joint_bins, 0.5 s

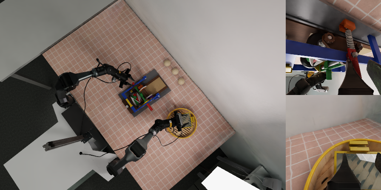R joints 5 132 -83 60 -36 -41, 594 -360 79, 82 -44 -36, -47 -88 0, 51. L joints -12 114 -83 -48 42 -98, 455 90 114, 34 -59 -73, 89 45 5, 29. Camera 341 -178 1400, 9 11 -99, 78 -63 0

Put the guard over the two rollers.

128 129 126 131 129 125 130 128 128 128 128 128 128 75
